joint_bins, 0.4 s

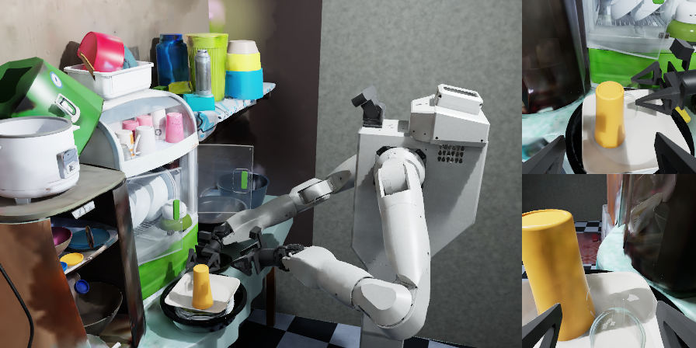R joints -50 -14 70 54 -46 9 44, 681 184 175, 11 98 -17, 99 -11 -1, 75. L joints -22 68 -11 -133 60 4 -36, 483 280 299, 96 -13 -26, -14 -99 0, 70. Torso joints -166. Base. Head -7 36. Camera 12 1618 1116, 27 -90 -34, -96 -28 0

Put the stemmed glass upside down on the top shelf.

127 133 129 122 129 129 127 215 128 128 128 128 128 128 128 199 128 128 128 128 128 128
